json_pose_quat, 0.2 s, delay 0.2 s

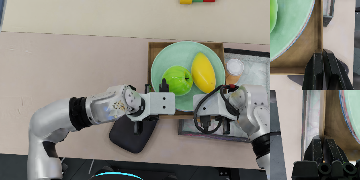R 264 -220 123, -4 15 -99, 100 5 -4, 4. L 257 -67 121, 0 -52 -86, -100 -4 3, 3. Camera 76 -23 911, 30 2 -95, 6 -100 0
{"right": {"position": [0.264, -0.220, 0.123], "rotation": [0.069, -0.688, -0.721, -0.040], "gripper": 0.004}, "left": {"position": [0.257, -0.067, 0.121], "rotation": [0.195, 0.697, -0.665, 0.184], "gripper": 0.003}}

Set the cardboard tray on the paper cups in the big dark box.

{"right": {"position": [0.259, -0.274, 0.127], "rotation": [0.066, -0.704, -0.706, -0.045], "gripper": 0.000}, "left": {"position": [0.260, -0.120, 0.127], "rotation": [0.201, 0.681, -0.679, 0.186], "gripper": 0.000}}
